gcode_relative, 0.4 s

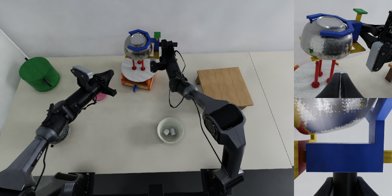R 567 -89 265, 98 21 3, -3 0 100, 20. L 374 135 320, 79 -58 -19, -56 -81 15, 0. Camera -1 -2 857, 44 0 -90, -2 -100 -1

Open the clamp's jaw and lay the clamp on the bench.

T1 G91 G1 X0.1 Y-1.0 Z-42.3 A0.0 B0.0 C0.0 S0.0
T2 G91 G1 X43.2 Y-84.1 Z-11.8 A-11.4 B16.8 C5.5 S0.0
